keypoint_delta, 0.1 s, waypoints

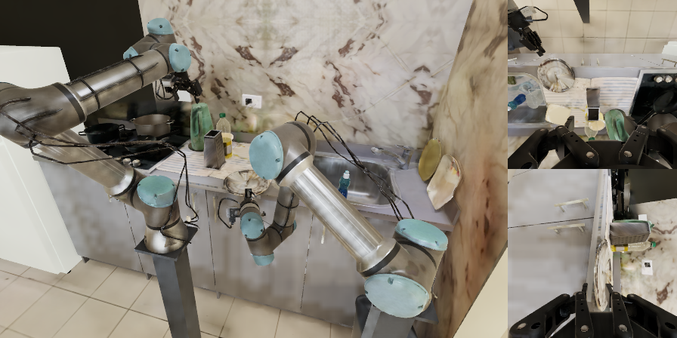R -26 684 986, -6 30 95, -2 -96 30, 35. L -273 294 1127, 10 90 43, -96 -2 27, 87. Camera 705, 0 48 88, 100 0 0

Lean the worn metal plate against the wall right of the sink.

R499507515500497502500505499
